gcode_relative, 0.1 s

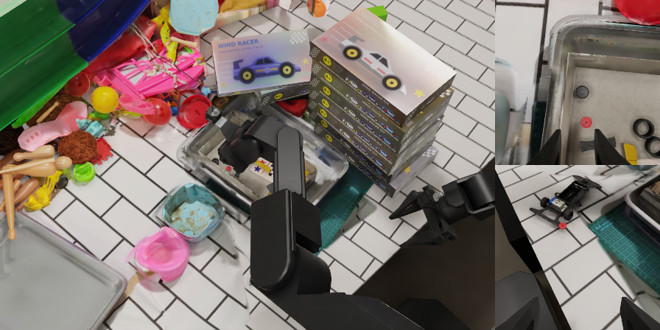R 263 -78 108, 41 71 -57, 87 -50 0, 59. L 638 50 80, 49 14 -86, 23 -97 -3, 24. Camera 122 459 1151, 38 -34 -86, -67 -74 0

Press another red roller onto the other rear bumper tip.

T1 G91 G1 X0.0 Y0.0 Z0.0 A0.0 B0.0 C0.0 S60.1
T2 G91 G1 X1.1 Y-0.9 Z-3.3 A0.0 B0.1 C0.1 S25.6
